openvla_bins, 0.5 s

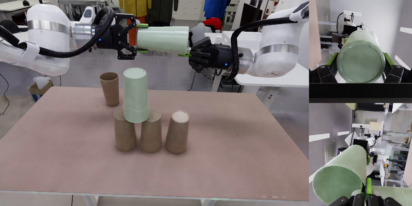R 95 -174 594, -99 -14 1, -10 74 67, 4. L -26 -216 572, 100 0 8, 5 -83 -55, 71. Camera 555, 3 -79 -61

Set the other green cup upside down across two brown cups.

135 129 127 128 128 128 117 125 128 128 128 129 128 92
